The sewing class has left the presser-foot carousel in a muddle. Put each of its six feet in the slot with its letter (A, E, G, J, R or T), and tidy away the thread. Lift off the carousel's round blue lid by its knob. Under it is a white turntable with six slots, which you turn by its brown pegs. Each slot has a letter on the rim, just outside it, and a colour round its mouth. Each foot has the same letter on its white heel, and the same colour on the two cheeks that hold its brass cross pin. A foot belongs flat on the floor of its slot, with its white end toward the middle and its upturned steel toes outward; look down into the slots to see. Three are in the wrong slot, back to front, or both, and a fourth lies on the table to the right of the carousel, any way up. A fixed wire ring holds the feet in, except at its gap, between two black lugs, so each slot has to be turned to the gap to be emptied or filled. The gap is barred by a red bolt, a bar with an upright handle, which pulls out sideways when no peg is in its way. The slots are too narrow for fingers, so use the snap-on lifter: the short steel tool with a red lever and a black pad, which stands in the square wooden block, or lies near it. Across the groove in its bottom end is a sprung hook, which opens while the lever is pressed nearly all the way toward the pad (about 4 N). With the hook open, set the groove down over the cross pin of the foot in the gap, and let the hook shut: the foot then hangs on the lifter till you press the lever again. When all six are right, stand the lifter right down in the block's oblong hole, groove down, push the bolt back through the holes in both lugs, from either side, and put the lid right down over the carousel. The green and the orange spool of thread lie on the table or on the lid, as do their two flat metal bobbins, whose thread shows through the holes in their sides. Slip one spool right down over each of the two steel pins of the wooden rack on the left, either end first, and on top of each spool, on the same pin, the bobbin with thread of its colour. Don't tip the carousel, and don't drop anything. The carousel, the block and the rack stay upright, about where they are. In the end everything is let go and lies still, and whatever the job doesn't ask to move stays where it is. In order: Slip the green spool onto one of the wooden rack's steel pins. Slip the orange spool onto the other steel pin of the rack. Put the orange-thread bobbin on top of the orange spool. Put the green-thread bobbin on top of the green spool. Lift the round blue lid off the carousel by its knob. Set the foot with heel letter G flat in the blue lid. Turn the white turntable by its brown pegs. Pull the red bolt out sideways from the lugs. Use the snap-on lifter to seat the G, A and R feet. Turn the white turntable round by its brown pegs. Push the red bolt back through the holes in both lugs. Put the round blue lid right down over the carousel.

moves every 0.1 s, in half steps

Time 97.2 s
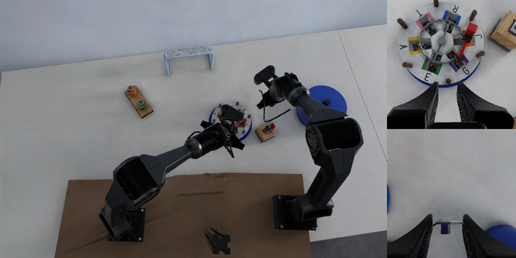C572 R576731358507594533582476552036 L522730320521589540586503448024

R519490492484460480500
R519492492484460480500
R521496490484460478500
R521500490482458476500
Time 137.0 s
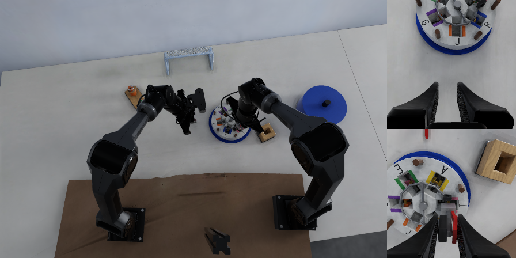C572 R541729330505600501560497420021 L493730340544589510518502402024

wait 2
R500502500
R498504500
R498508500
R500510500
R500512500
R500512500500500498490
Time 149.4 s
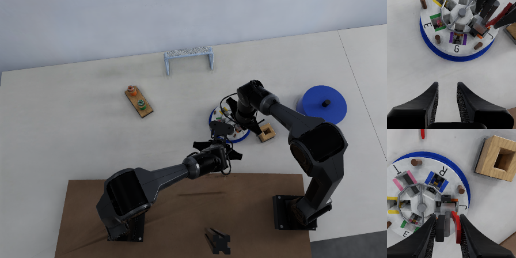C572 R541730329506600502557498418026 L516730307509589545597503476024

R500516502
R502514500
R502508500
hold
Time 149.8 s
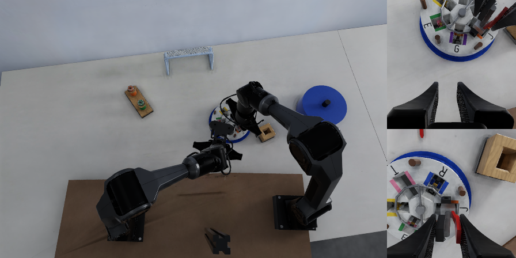C572 R541732330506600502557498418026 L516730307509589545597503476024

hold
hold
hold
R500502500498500500488
R500502500498500500488
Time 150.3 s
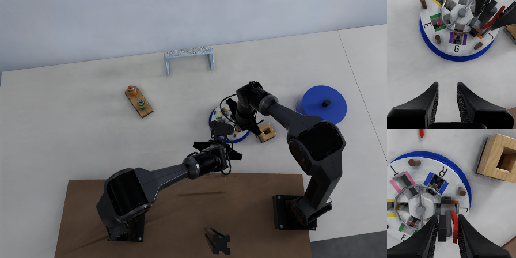C572 R541732330507600502557498418022 L516730307509589545597503476024

R500500500500500500491
R500500500500500500492
R500500500500500500493
R500500500500500500493
R500488500 L497500510500510500500
R500474500 L492500519500518502500
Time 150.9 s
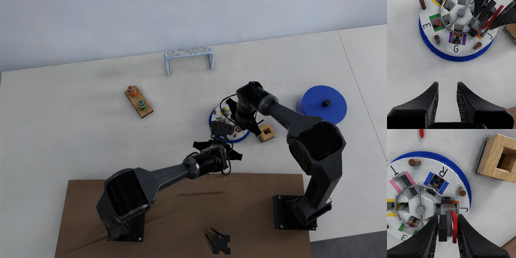C572 R541732329507600501557497418021 L516730307510589545596503473024

R500448500 L487500533500532502500
R498424502 L482502541500540502500
R500430502500500504490 L482502545498546500500
R500450502497500506490 L484502545500548500500
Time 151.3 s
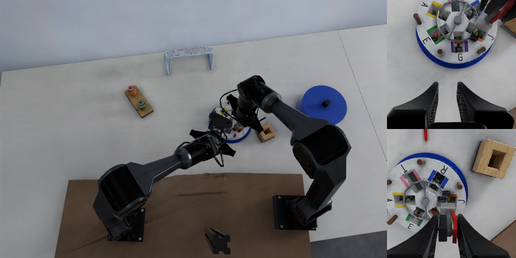C572 R541724330507600501557496418021 L512730315518589542588504453024

R500472500 L484500545500548500500
R500482500 L486500545500548500500
R498484502 L486498545500548500500
R498484502 L490498547500548498500
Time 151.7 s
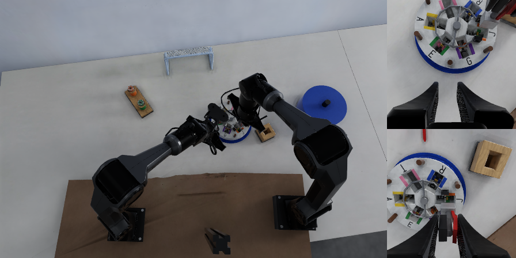C572 R541723329506600499558495418021 L509729323529589535572504431024

R498484502 L490502547500550498500
R498486502 L486506547498550500500
R498488504 L486506545498550502500
R498492502 L486506541498546502500
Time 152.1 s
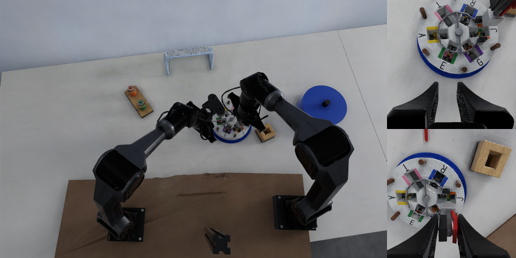C572 R541721330505600499557497418021 L506729333537589526551504414024

R498496502 L492506527498532500500
L492506523496528500500
L494506520496526500500
L492506521496526500500
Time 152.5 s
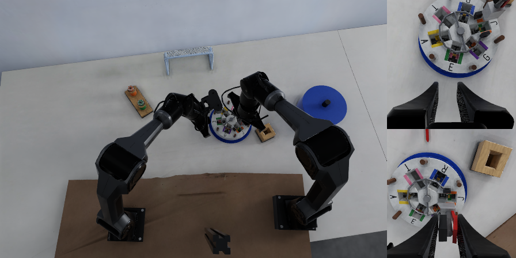C572 R541721330505600500557497418021 L505729338541589520535505407024

L492506519496522498500
L495506516496520498500
L497506514496518498500
L497504514496516500500
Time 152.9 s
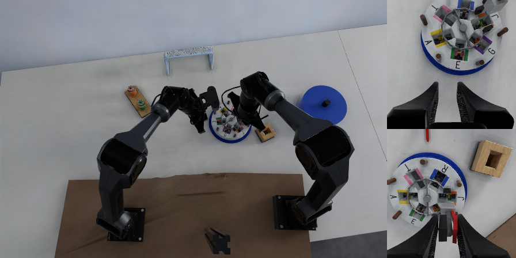C572 R541721330505600500557497418021 L503729342543589516525505403024

L497504512496514500500
L497506508494512497500
L500506504494508497500
L502506500494504497500
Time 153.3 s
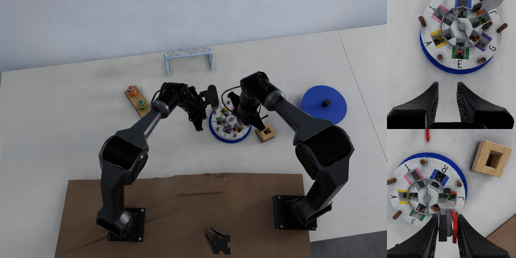C572 R541721330505600500557497418021 L503729343543589512519505402024

L502504500
L502504500
L502504500
L502504500
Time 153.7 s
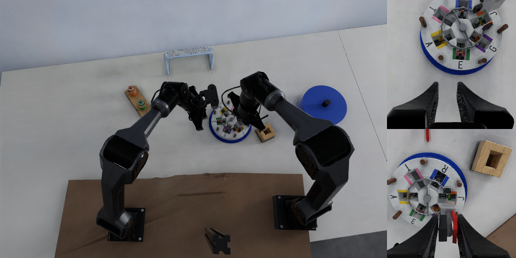C572 R541721330505600500557497418021 L504730344544589512519504402024

hold
hold
hold
hold
R509478509
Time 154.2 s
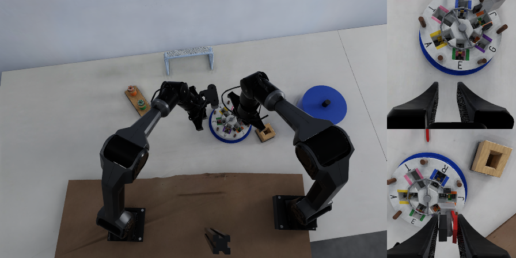C572 R541721330505600500557497418021 L504730344544589511519503402024

R516456520
R529462539502500500490 L525500514
R540476550504498500490 L552498529
R540492550504498500490 L561498536
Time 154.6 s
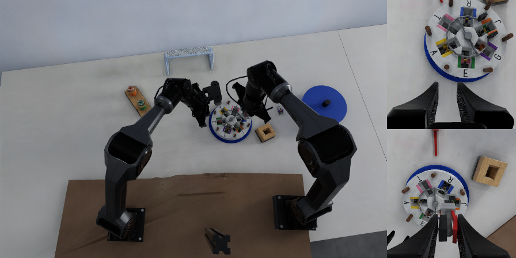C572 R545715336504600502557499418021 L508730347545588511519503402024

R536504543504498500490 L551526519
R533506539 L536554507
R525506532502500500490 L516548495
R518504526 L508528495504496502500
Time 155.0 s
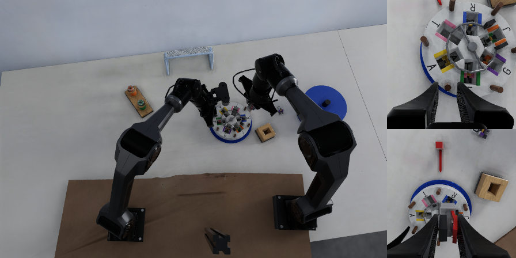C572 R550715343504600503558500418021 L513736348544589509519501402024

R511504515 L503508470504482502500
R505504507 L501502448504468500500
R504504502 L503494440504456498500
R502504500 L509490441504452498500
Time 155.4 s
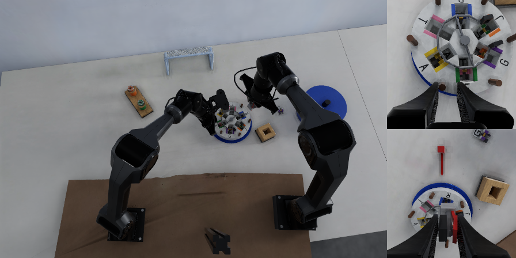C572 R551715344504600504558501418021 L512738340541590517536501407024

R502504500 L519490445504450498500
R502504500 L524490450504450498500
L530490454504450496500
L534488455504450496500
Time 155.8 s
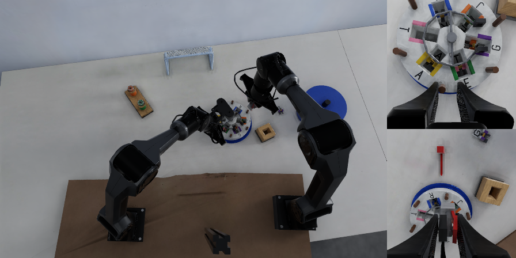C572 R551716344504600503558500418021 L515738330533590528561502421024

L542488460505448494500
L547488464505448494500
L551488472505448494500
L554488477504450496500
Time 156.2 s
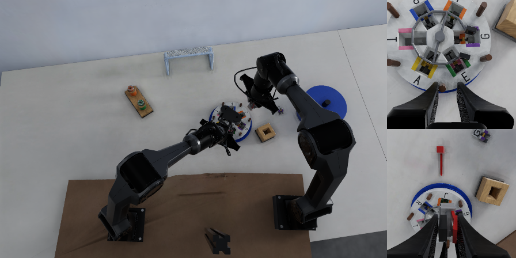C572 R551716344504600503558500418021 L522737322523590537581503442024

L558490485502450496500
L559492491502450498500
L554494497502454498500
L550494502504456498500
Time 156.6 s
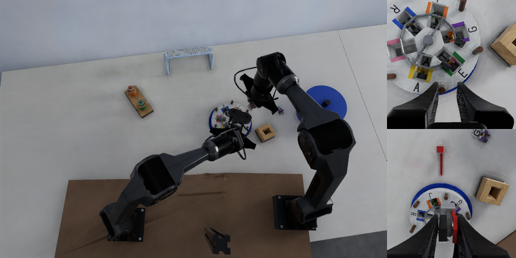C572 R551716344504600503558500418021 L532737319512590542594503467024

L532494503504472498500
L518494502504486498500
L489476485
L471458469
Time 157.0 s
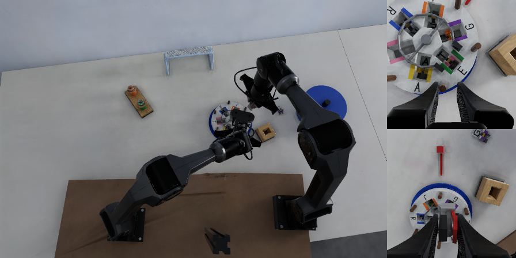C572 R551716344504600503558500418021 L533736318508590543597503476024

L470458471
R482500476 L460466470
R466500451498500500490 L447480465
R457500438496500498490 L441488463
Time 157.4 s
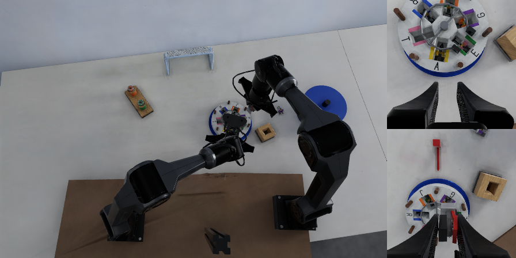C572 R549716340504600501558499419021 L525732312506590542597504477024

R453508438 L454486470504502498500
R459516446 L468484477506504497500
R466520455500502498490 L477486484506504497500
R477514470 L487488489507504495500
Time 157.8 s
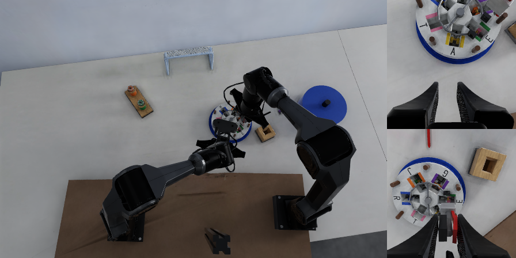C572 R542718331505600499558496419021 L518731308506590543597504477024

R487518485 L493490493504502496500
R496520496 L497490494504502496500
R498524500 L498490496504504496500
R500524500 L498490496504504496500
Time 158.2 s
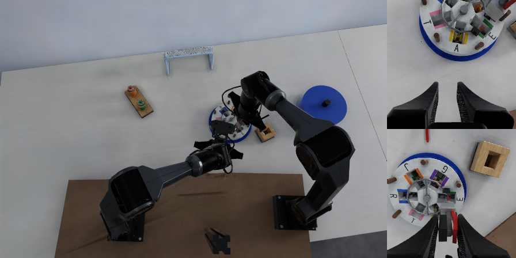C572 R541721330505600500558497418021 L516731307506590543597504477024

R500526498 L498490496504504496500
R500520496 L500490498504504496500
R500520496 L502492498504504496500
R500520496 L504492500504504496500
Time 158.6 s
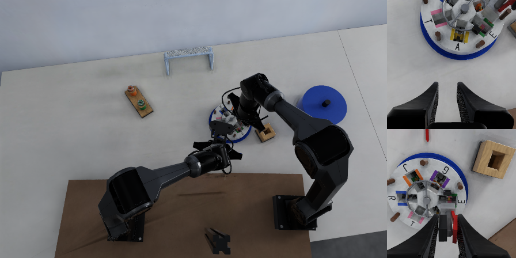C572 R541723330505600500558497418021 L516731306507590543597504477024

R500522498 L504492500504502496500
R500518498 L504492500504502496500
R500512498 L504490500504502496500
R500508496 L504492500
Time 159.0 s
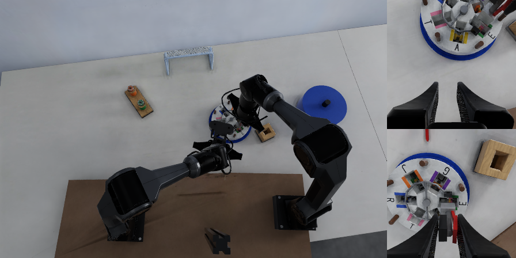C572 R541725330504600500558498418021 L516730307508590544597503476024

R501506494 L502496500
R501508494
R502506496
hold
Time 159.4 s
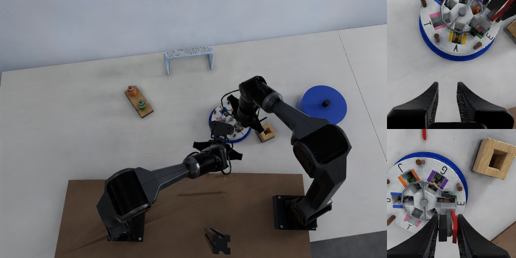C572 R541726329506600500558497418021 L516730307509589544597503476024

hold
hold
hold
hold
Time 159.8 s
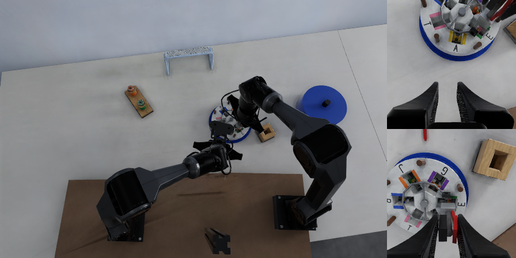C572 R541726330506600501558497418021 L516730307509589544597503476024

hold
R498504500500502500490
R498510500500504500490
R498516498
R498518498500504498490
R498512498
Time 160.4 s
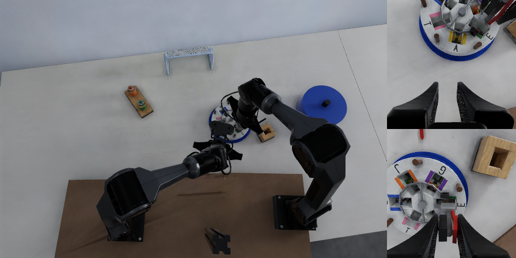C572 R541728329506600501556497417021 L516730307509589544597503476024

R500506500
hold
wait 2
R500504500
R500506500
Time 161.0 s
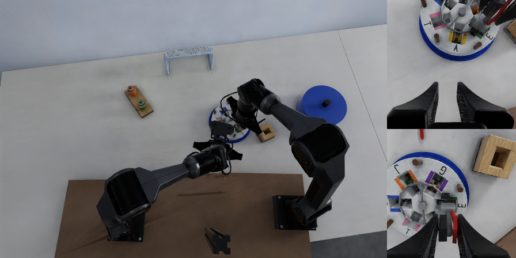C572 R541728329506600501555497417021 L516730307509589544597503476024

R500510500
R500512500
R500512500
R500512502
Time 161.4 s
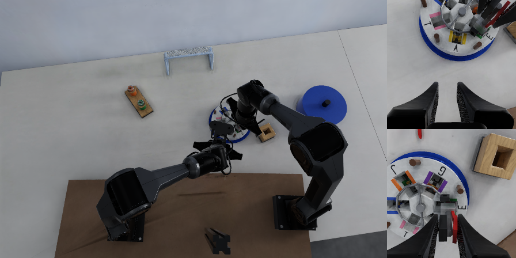C572 R541730329506600501555497417021 L516730307509589544597503476024

R500512502
R500514500
R500508500
R500504500
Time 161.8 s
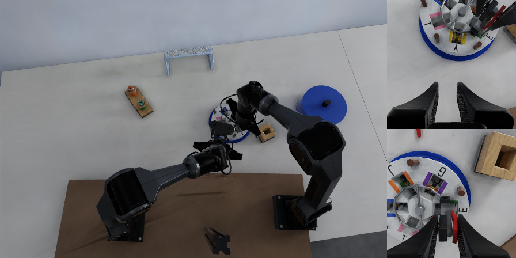C572 R541732329506600501555497417021 L516730307509589544597503476024

hold
hold
R500500500500502500514
hold
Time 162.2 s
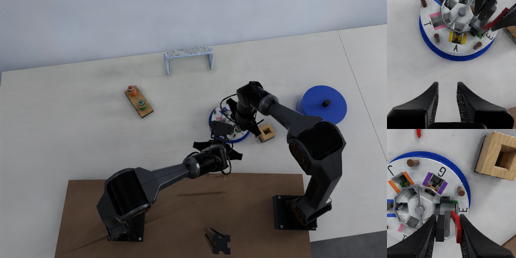C572 R541732329506600501555497417030 L516730307509589544597503476024

R500500500500500500496
R500500500500500500491
hold
hold
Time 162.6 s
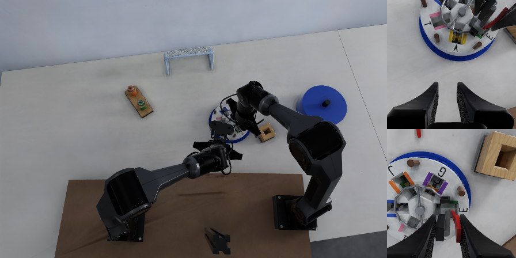C572 R541732329506600501555497416026 L516730307509589544597503476024

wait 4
R500488500 L497500510502510502500
R500474500 L494500520502520502500
R500446500 L487500533502534502500
R500420500 L482500543500540500500
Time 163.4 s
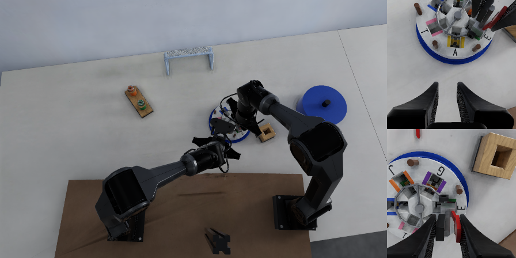C572 R541729329507600500555496416026 L515730310513589544593504464024

R502428502502496500500 L482500547498544500500
R502448504502492500500 L484500547500548500500
R502470504502494500500 L484500545500548500500
R502480504 L486498545500548500500
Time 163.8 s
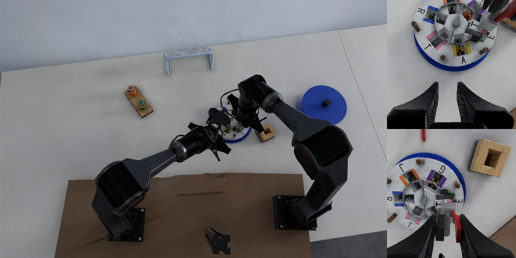C572 R541723329507600500556496417026 L511730319523589538581504441024

R500482504 L488498547500548500500
R500482504 L490496549500550498500
R500482504 L490500549500550498500
R500484504 L486506545498548500500
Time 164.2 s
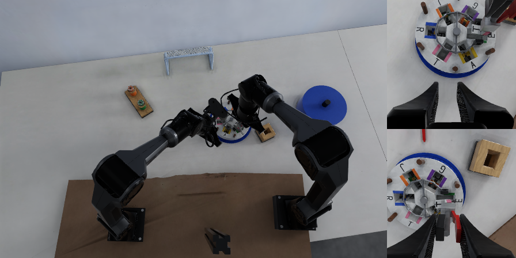C572 R541722329507600500557496418026 L508729328534589531562504422024

R498486504 L484506545498548502500
R498492504 L484506541498548502500
R500496502 L492506527498534500500
L492506523496530500500
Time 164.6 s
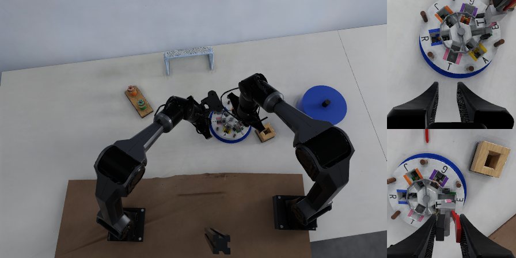C572 R541721329507600501557497418026 L505729336540589523542505409024

L494506522496526500500
L494506520496526500500
L494506518496522500500
L495504516496518500500
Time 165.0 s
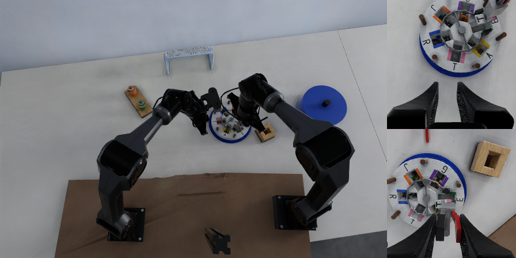C572 R541721329507600501557497418026 L504729340542589517529505405024

L495504516496518498500
L497504514496516498500
L497506510494514497500
L497506508494512497500
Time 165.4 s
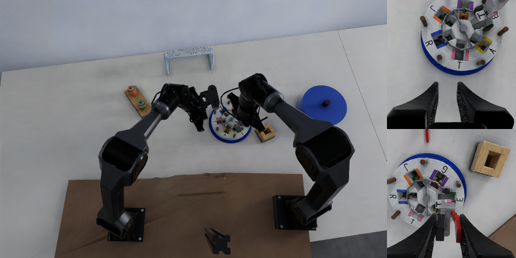C572 R541721329507600501557497418026 L504729343543589514521505402024

L500504504496508498500
L502504502496504498500
L502504500
L502504500
